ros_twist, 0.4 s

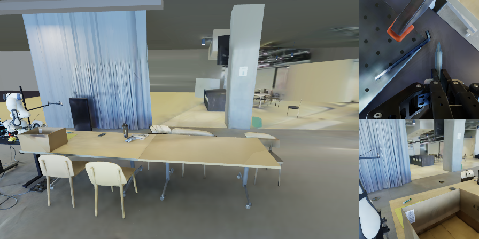R 134 -189 95, 23 27 -94, 70 -71 -3, 9. Camera 2949 -2300 1130, -14 95 -27, 99 14 0

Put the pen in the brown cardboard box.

twist: {linear: {x: 0.085, y: -0.056, z: 0.229}, angular: {x: 0.25, y: 0.22, z: 0.01}}
gripper: {position: 0.000}
